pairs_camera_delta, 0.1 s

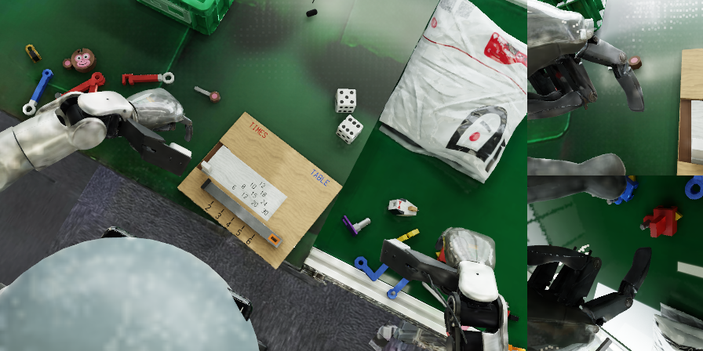R 334 166 1077, 4 41 91, 28 -88 38, 43, tips 95 93 104, 39 151 136, 15 103 70, -4 109 76, -20 104 68. L -174 -61 1114, 16 53 83, -72 64 -27, 37, tips 96 -103 97, 41 -148 134, 15 -102 70, -3 -112 70, -17 -107 70. Camera 1157, 0 -27 -96

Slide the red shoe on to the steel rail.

R: position x=+7 y=-3 z=+13 rotation rx=-0.1 ry=+3.0 rz=+0.7 grip=-2 thumb thumb_x=+0 thumb_y=+0 thumb_z=+0 index index_x=+0 index_y=+1 index_z=+0 | L: position x=-17 y=-12 z=-11 rotation rx=-0.1 ry=-0.6 rz=+1.8 grip=+6 thumb thumb_x=+0 thumb_y=+0 thumb_z=+0 index index_x=+0 index_y=+1 index_z=+0
